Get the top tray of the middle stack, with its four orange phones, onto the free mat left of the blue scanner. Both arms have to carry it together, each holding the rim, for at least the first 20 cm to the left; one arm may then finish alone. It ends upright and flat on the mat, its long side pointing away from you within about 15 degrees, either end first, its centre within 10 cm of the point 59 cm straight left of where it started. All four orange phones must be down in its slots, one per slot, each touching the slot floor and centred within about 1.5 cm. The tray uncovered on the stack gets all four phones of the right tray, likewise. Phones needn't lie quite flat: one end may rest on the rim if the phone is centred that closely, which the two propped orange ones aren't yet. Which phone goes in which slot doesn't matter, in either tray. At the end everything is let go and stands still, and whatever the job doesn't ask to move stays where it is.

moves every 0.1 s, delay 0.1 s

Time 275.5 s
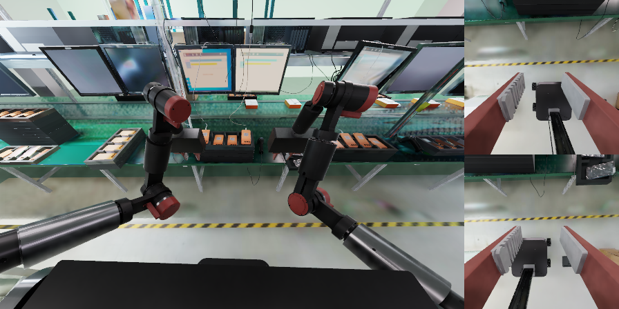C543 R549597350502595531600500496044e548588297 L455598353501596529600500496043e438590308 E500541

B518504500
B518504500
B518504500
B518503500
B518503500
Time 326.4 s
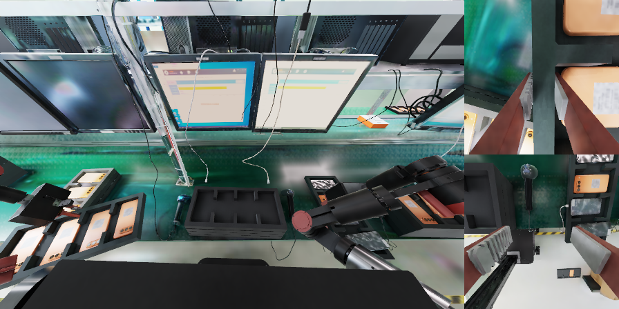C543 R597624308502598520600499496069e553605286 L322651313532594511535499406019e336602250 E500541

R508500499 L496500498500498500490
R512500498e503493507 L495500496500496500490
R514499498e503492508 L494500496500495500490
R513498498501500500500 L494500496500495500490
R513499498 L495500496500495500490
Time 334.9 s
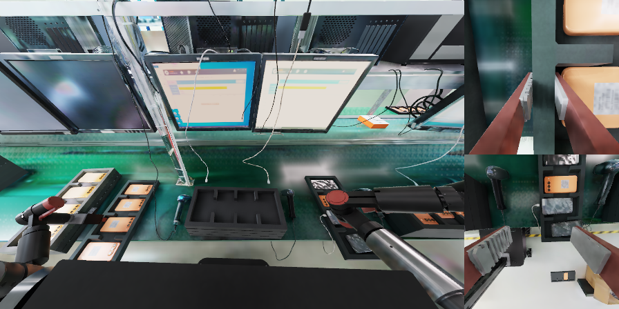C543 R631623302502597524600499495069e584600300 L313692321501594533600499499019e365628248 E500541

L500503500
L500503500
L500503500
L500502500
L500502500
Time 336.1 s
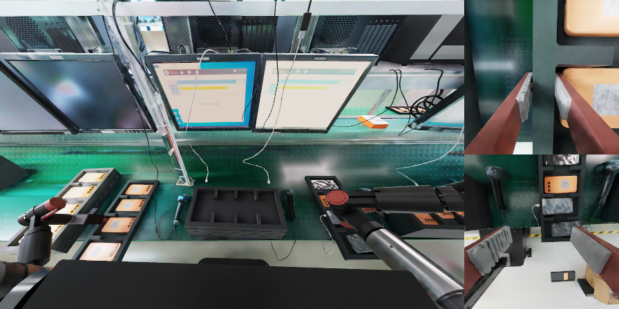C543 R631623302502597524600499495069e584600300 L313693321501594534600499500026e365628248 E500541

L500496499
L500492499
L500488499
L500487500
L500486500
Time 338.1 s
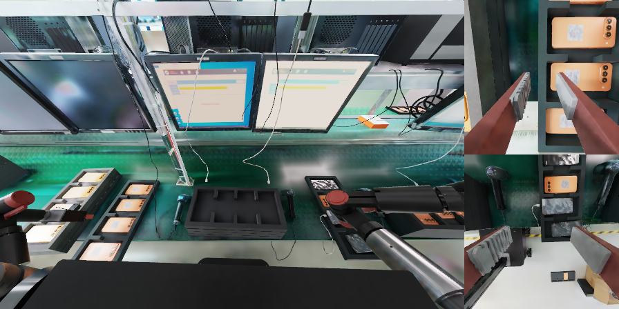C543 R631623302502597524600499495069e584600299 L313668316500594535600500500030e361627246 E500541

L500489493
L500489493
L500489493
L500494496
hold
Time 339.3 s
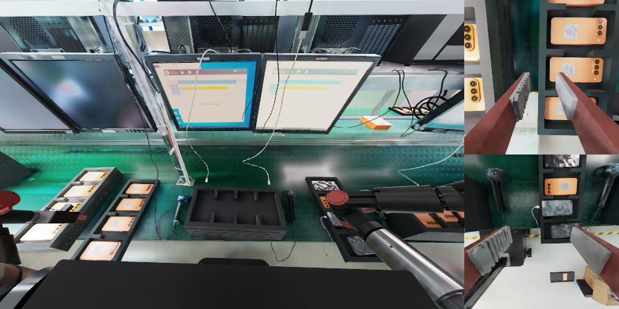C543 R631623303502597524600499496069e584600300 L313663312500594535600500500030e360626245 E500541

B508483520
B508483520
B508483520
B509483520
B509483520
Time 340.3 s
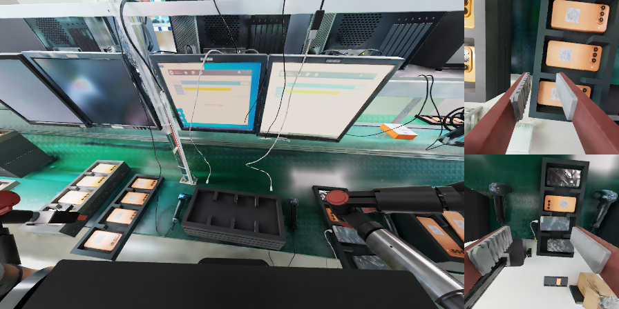C543 R637625308502597524600499496069e590602305 L319664316500594535600500500030e366628249 E500541

B508483520
B508483521
B508483521
B508483521
B508483520
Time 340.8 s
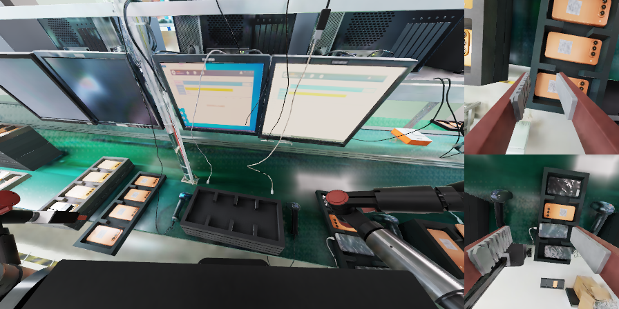C542 R635620309502597524600499495069e588597306 L317659318500594535600500500030e364623252 E500541

B508484520
B509484520
B509484520
B508483520
B508483520
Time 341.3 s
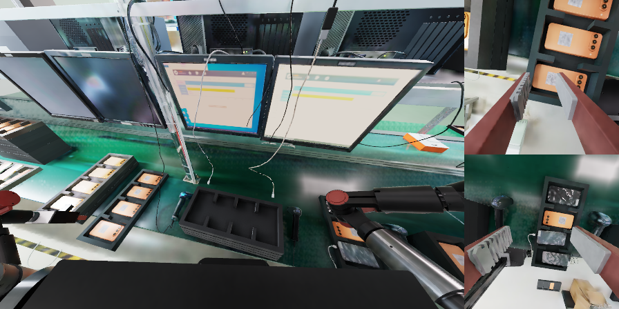C543 R629621302502597524600499495069e582599299 L311661311500594535600500500030e358624244 E500541

B508483520
B508483520
B508483520
B508483520
B508483520
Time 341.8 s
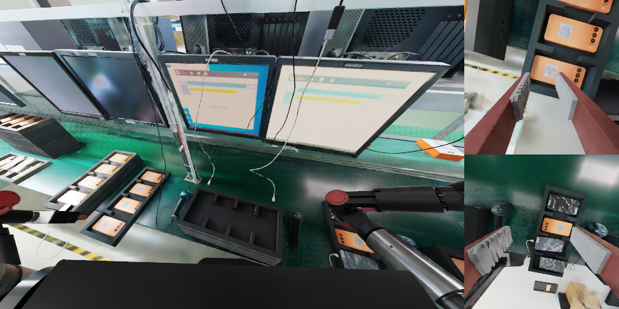C543 R635621304502597524600499496069e588598300 L317661311500594535600500501030e364624245 E500541

B508483520
B506487515
B504492509
hold
hold
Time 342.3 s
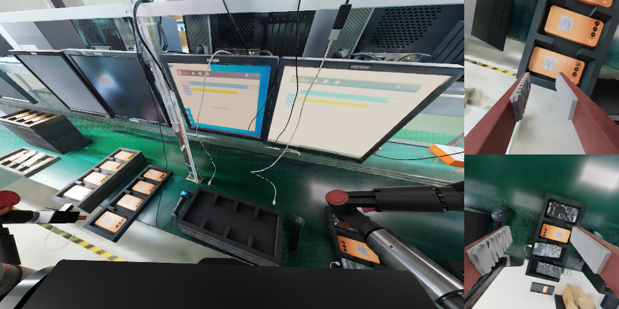C542 R635622305502597524600499496069e588600301 L317662313500594535600500500030e364625246 E500541

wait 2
R501500500e500501499
R503500501501500499500e502502499
R507499503502499497500e505505498
R511498504502499496500e509507497
R515497505503499495500e512508496
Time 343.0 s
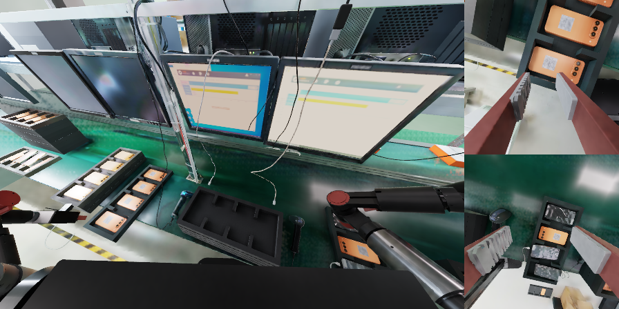C542 R637622306504596526600497497069e590601301 L317662313500594535600500500030e364625246 E500541

R517496507503498494500e514509495
R519496507503497493500e516511493
R520495507504496492500e519512491
R521494508504495492500e521513490
R521493508504495491500e523513488
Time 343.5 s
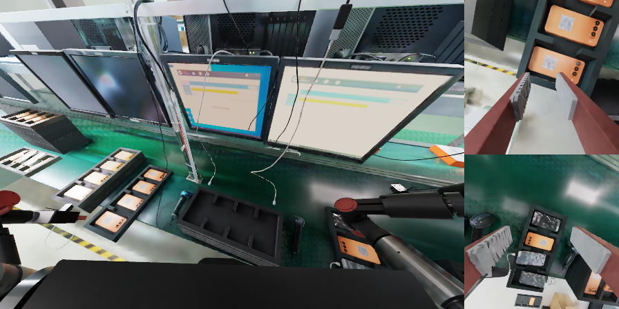C542 R647619310515593533599484501069e598606297 L317662313500594535600500500030e364625246 E500541

R520492508504494490500e524514486
R519492507503492490500e526513485
R517492506502491491500e527512483
R514492506502490491500e528512481
R512493505501490490500e528512479
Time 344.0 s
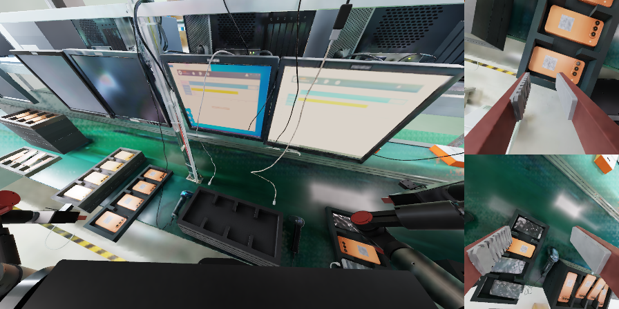C542 R657614314526587542593466514069e611613289 L317662313500594535600500500030e364625246 E500541

R509495503500489491500e528510477
R506496502499487492500e529508476
R502498500498486492500e530506474
R499500497497486493500e529505473
R497502495496486494500e528502473
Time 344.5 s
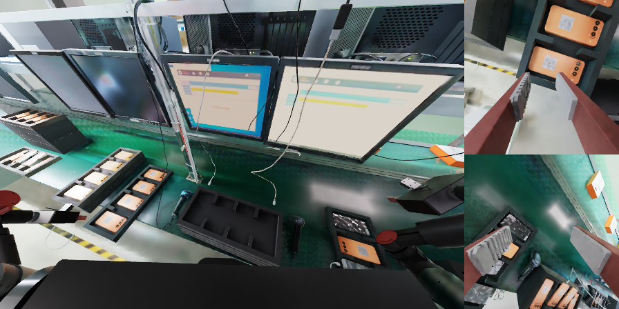C542 R660612316529583548581452535069e626618276 L317662313500594535600500500030e364625246 E500541

R495504493495485495500e528501472
R492506489493485496500e527498472
R491508486492485496500e525497473
R491509483492485497500e524495473
R489510481491486499500e523493473
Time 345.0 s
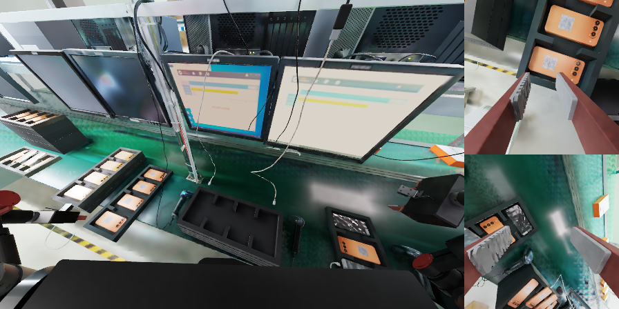C542 R655615311522586546563452561069e640617261 L317662313500594535600500500030e364625246 E500541

R489510478490487499500e522491475
R490509476490487499500e520491477
R491508476490488500500e518490478
R491508475490490501500e517489479
R492507475490491501500e515489481
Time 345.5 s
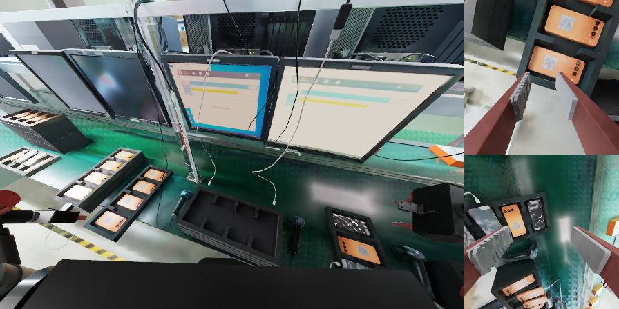C542 R649620300512593533545465582069e651613248 L317662313500594535600500500030e364625246 E500541

R493505476491491501500e513489484
R494504477492492501500e511490485
R495503479492494501500e509491488
R496502482493495501500e508492491
R497501486495496501500e506493492
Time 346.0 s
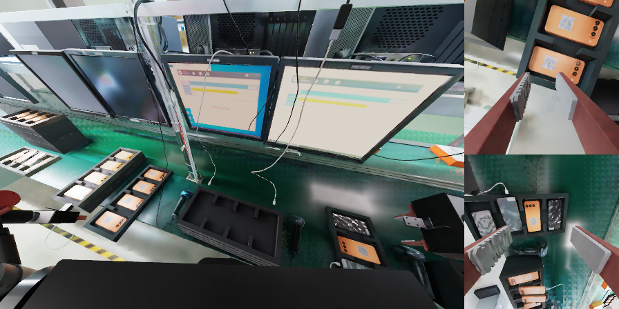C542 R645623288506598519533480592069e657608240 L317662313500594535600500500030e364625246 E500541

R498501490496497501500e504495494
R499500494e502497497
R500500498e501499498
hold
hold
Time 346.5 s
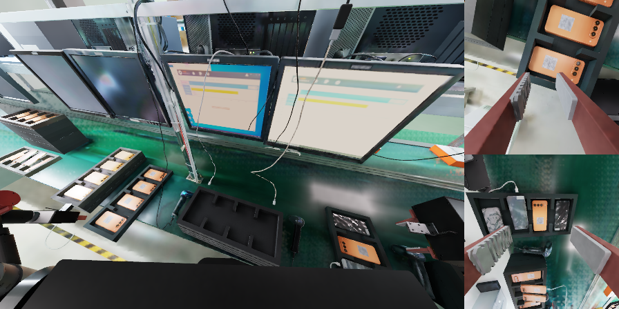C542 R644623284504599514530485594069e659606238 L317662313500594535600500500030e364625246 E500541

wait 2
R499500502e499501500
R497502508502499502500e498503499
R494506516505498504500e495506497
R492508524507497505500e493509497
R490510530508497506500e491511497
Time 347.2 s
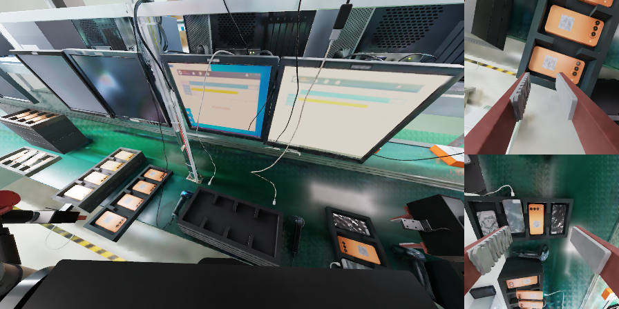C542 R642625289501598519528481594069e657608237 L317662313500594535600500500030e364625246 E500541

R490511535510498507500e489513496
R491513539511498507500e487514494
R493514542512498507500e486515493
R496516543513499506500e484516491
R501518543514500504500e482517489
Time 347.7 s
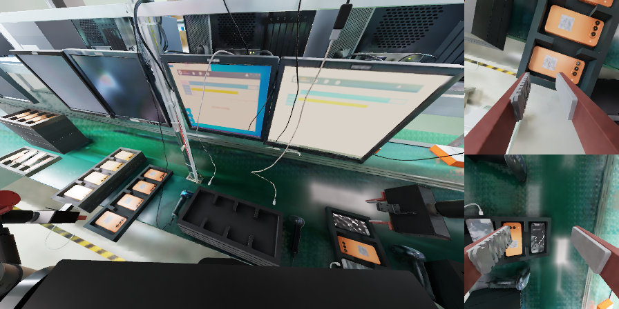C542 R638631310488591540527465590069e651615234 L317662313500594535600500500030e364625246 E500541

R506520542514501502500e480517488
R511523538513503501500e479517487
R516525533513504499500e478516485
R520528528512505497500e478514483
R523530521510505495500e478513483
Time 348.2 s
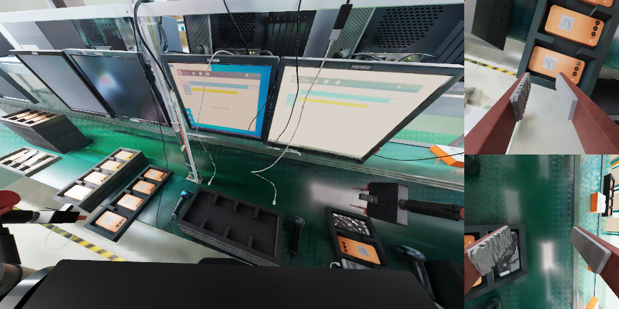C542 R644643331489577562530443576069e640624228 L317662313500594535600500500030e364625246 E500541

R525532515509505494500e477512483
R526533508507506493500e477510483
R525534502505506491500e479508483
R524532497504506491500e480506483
R522530493503505491500e481505485
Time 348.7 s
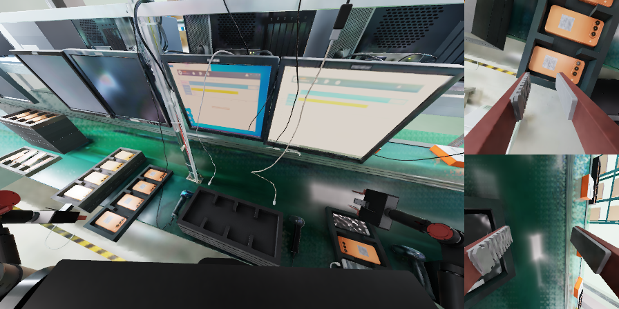C542 R659660337507568573527428564069e628630219 L317662313500594535600500500030e364625246 E500541

R518528491502504491500e482504486
R516523490501503492500e485503488
R512518490500503494500e489502491
R508513492500502496500e492501493
R505507495500501497500e495500496
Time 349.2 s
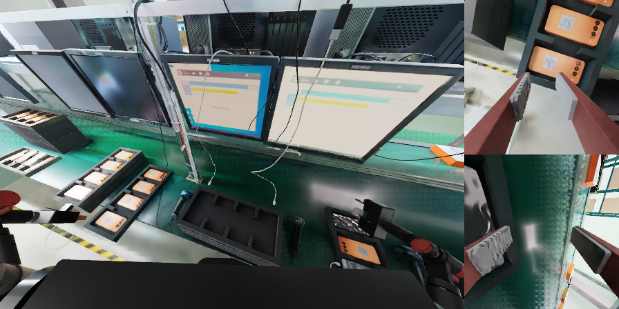C542 R667672332522564574520423561069e621631213 L317662313500594535600500500030e364625246 E500541

R502503498e498500498
hold
hold
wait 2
R500503501
R500506501
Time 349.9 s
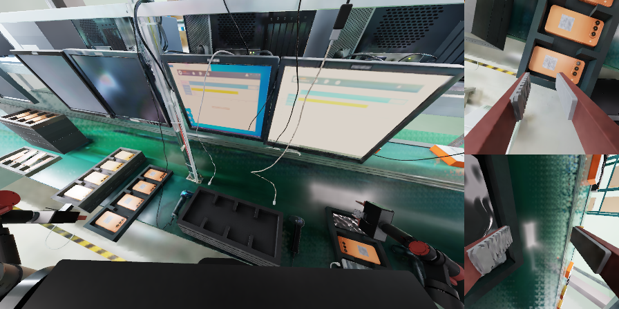C542 R669674331524564574520423560069e619632212 L317662313500594535600500500030e364625246 E500541

R500506501
R500505501
R500504501
R500504501
R500504501
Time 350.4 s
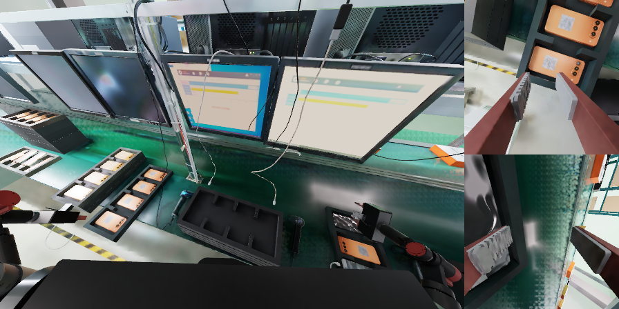C542 R669677331524564573520423561069e619632212 L317662313500594535600500500030e364625246 E500541

R500504501
R500504500
R500503500
R500503501
R500503501
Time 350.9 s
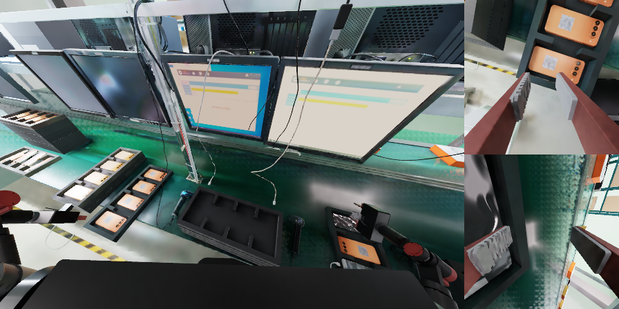C542 R669679331524564573520423561069e619632213 L317662313500594535600500500030e364625246 E500541

R500503501
R500503500
R500503500
R500503501
R500503501
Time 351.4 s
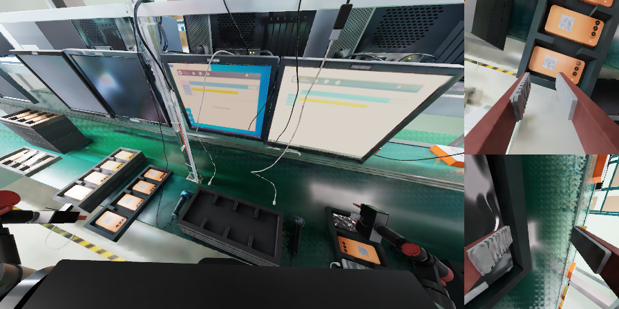C542 R669681331524564573520423561069e619632213 L317662313500594535600500500030e364625246 E500541

hold
hold
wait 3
R502505503
R504509507
R504508506500501500500
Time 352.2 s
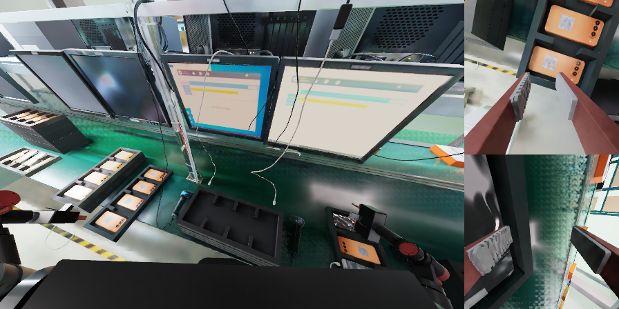C542 R670683332524564573520423561069e619632214 L317662313500594535600500500030e364625246 E500541

R502506503
R500505501
R500504500
R500503498
R499502496
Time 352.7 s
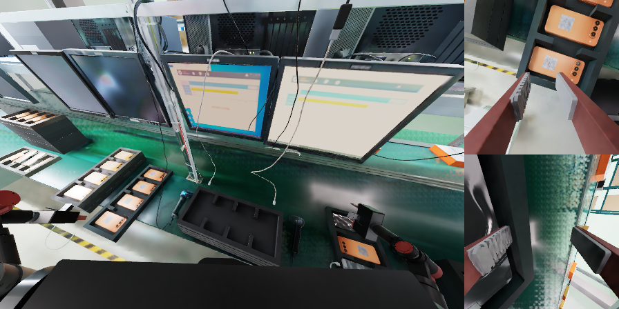C542 R671686334525563573520423560069e619633216 L317662313500594535600500500030e364625246 E500541

R499501494
R498500494
R498500493
R498499493
R498494495
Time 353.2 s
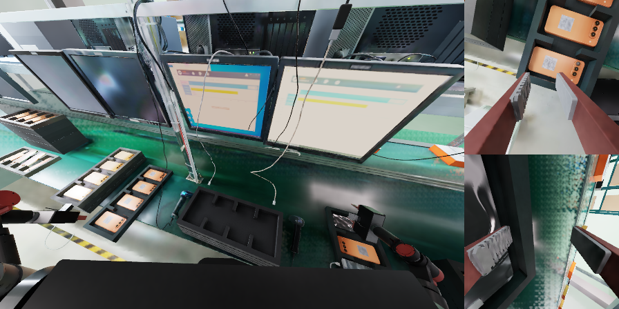C542 R670685332525563574520422560069e618633214 L317662313500594535600500500030e364625246 E500541

R499489497499500501500
R499492498
R499495496493500502500
R499497493486500504500
R499497493484500504500
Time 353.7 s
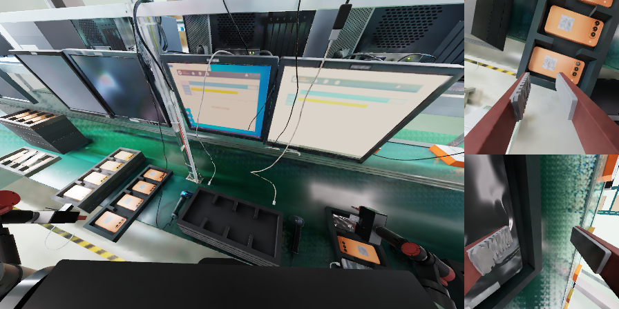C542 R668684328521571567523430567069e620632215 L317662313500594535600500500030e364625246 E500541

R499498492483500505500
R499498492482500505500
R499498493482500505500
R499498493483500505500
R499498492483500505500
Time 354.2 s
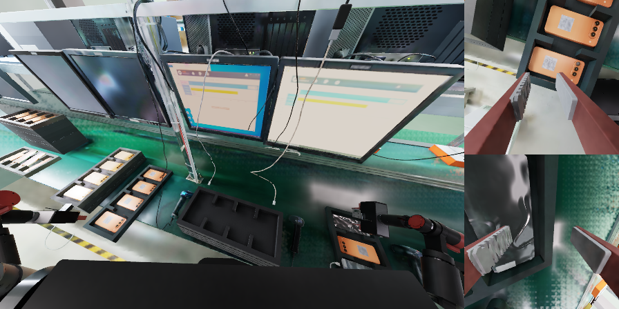C542 R667683324513591540529458586069e630630230 L317662313500594535600500500030e364625246 E500541

R498498492483500505500
R498498493483500505500
R498497494483500505500
R499497493483500505500
R500498496490500503500
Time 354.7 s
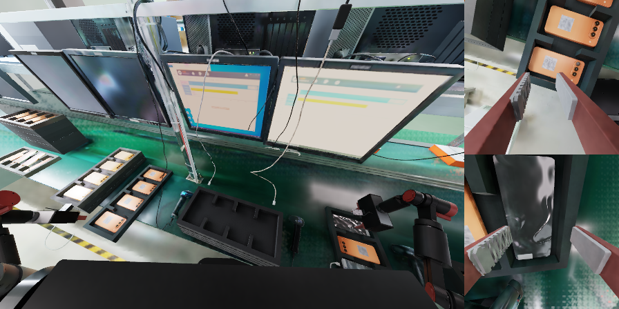C542 R665683319503600508532492594069e637625249 L317662313500594535600500500030e364625246 E500541

R499500498493500502500
R498502496490500503500
R499502496490500503500
R500500498495500501500
R500501500
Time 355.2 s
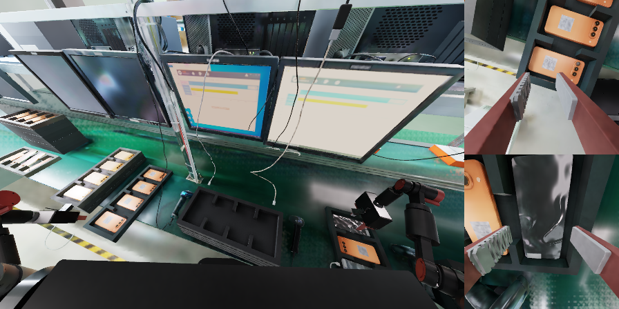C542 R664684317497600491532509594069e639620260 L317662313500594535600500500030e364625246 E500541

R500503500
R500504499499500501500
R500504499
R500503500
R500503500
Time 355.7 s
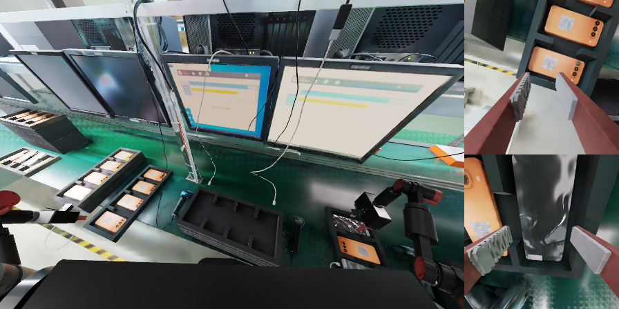C542 R665685317496599489532511594069e639620261 L317662313500594535600500500030e364625246 E500541

R500503500499500500500
R500503500
R500503500
R500504499
R500504499499500500500
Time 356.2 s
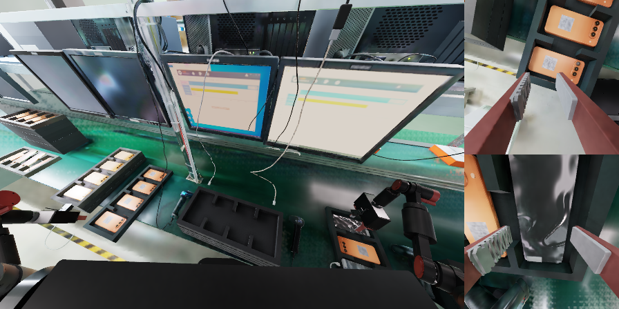C542 R665687317496599489532512594069e639620261 L317662313500594535600500500030e364625246 E500541

R500503500
R500502500
hold
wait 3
R500501506504499501500e500502495
R499503520516497501500e498509480
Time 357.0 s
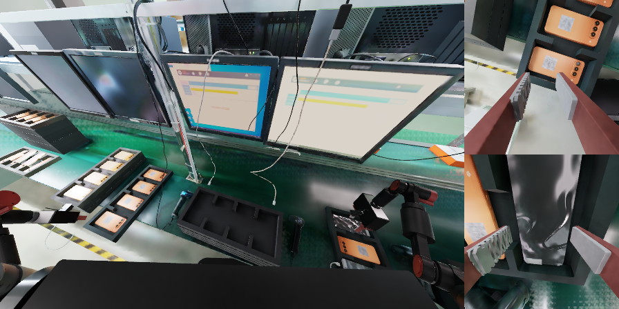C542 R665688317496599489532511594069e638620260 L317662313500594535600500500030e364625246 E500541

R500498531528497500500e496516462
R505486531532498499500e496516454
R509477524529499498500e497511457
R509480513519500498500e498506470
R504492503507500499500e499502488
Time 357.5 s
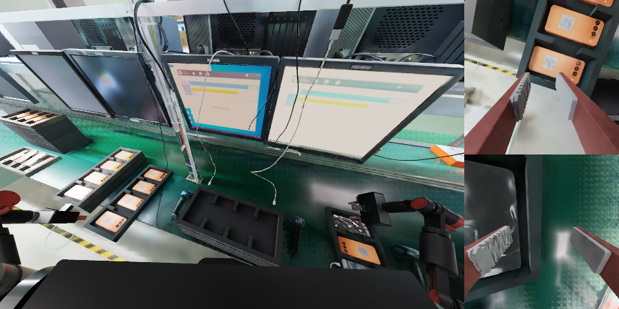C542 R668681332499593537527465590069e637626244 L317662313500594535600500500030e364625246 E500541

hold
hold
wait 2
R500501501501500500500e498501497
R499503504505501498500e493505489
R497504506510501495500e487509478
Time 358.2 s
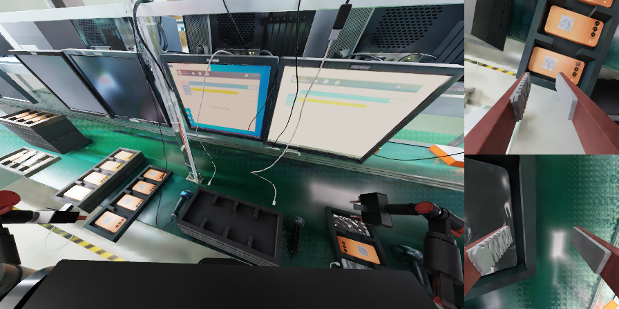C542 R668680333500591542526459588069e635627239 L317662313500594535600500500030e364625246 E500541

R496503505514501493500e482511468
R496500502516503492500e478510461
R498495497517504492500e477507458
R500489492516504492500e477504459
R502486489513505493500e480501463
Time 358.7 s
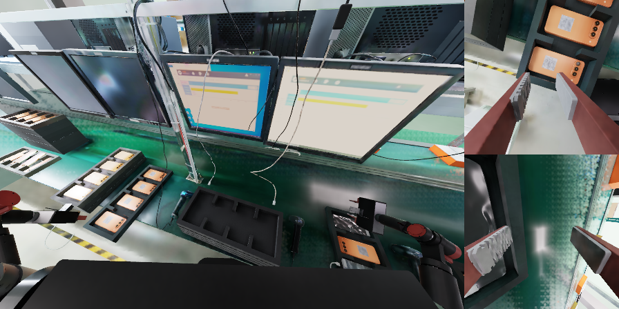C542 R667679335515574565522433571069e626631223 L317662313500594535600500500030e364625246 E500541

R503487489510505495500e484499471
R502491492507503497500e490499482
R501497496503501499500e496499492
hold
hold
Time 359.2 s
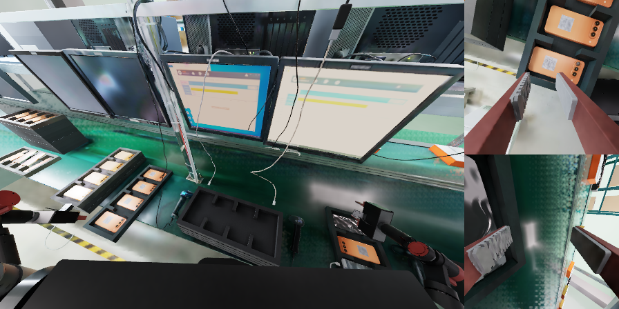C542 R668674331523564574521423560069e619632212 L317662313500594535600500500030e364625246 E500541

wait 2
R500503500
R500506501
R500506501
R501505501
R500505501
